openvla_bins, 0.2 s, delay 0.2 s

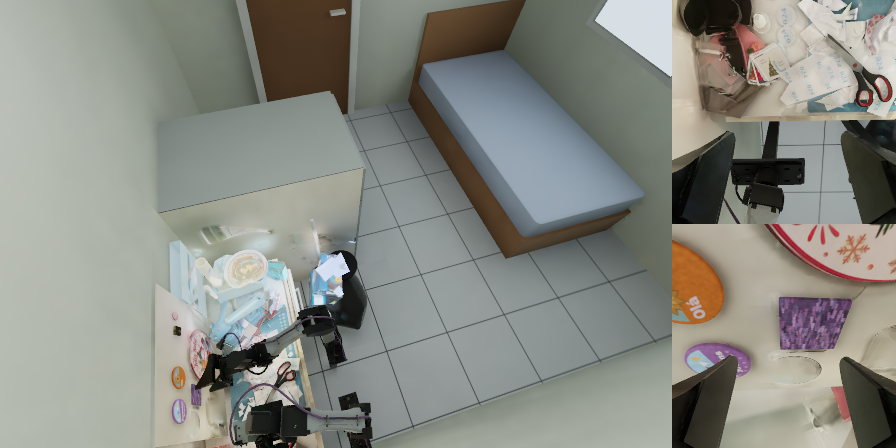R -480 598 1197, -93 35 5, 24 52 82, 84. L -204 673 1071, -46 58 67, -26 -81 52, 87. Camera 1583, 0 -52 -85

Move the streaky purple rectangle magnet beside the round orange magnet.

124 133 131 128 128 128 242 128 128 128 128 128 128 255
